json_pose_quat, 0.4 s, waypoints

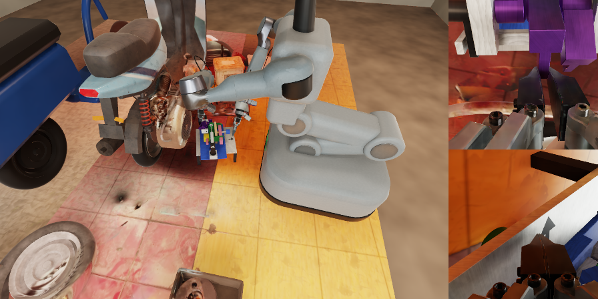R 251 -89 113, 9 75 -66, -24 66 71, 0. L 452 -49 198, 16 6 -99, -34 94 1, 7. Camera 63 880 1126, 16 -63 -76, -97 -25 0
{"right": {"position": [0.251, -0.089, 0.113], "rotation": [0.092, -0.093, 0.906, 0.403], "gripper": 0.000}, "left": {"position": [0.452, -0.049, 0.198], "rotation": [0.085, -0.170, 0.982, 0.018], "gripper": 0.007}}

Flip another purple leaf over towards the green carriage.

{"left": {"position": [0.451, -0.049, 0.197], "gripper": 0.022}}
